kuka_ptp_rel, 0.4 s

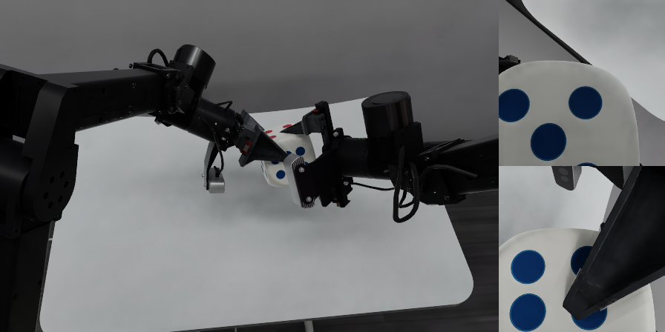R joints 23 100 39 24 -26 -89, 363 -76 141, 49 69 -54, 58 20 79, 72. L joints -26 133 96 -30 60 -156, 373 -50 144, -23 -86 -44, 79 10 -60, 73. Camera -33 32 714, 55 -5 -83, -10 -100 0

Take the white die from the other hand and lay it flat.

R: PTP_REL {A1 0.05, A2 -0.39, A3 -0.21, A4 0.01, A5 0.40, A6 0.32}
R: GRIP(31.5)
L: PTP_REL {A1 -0.03, A2 0.00, A3 0.04, A4 0.01, A5 0.12, A6 0.04}
L: GRIP(83.2)
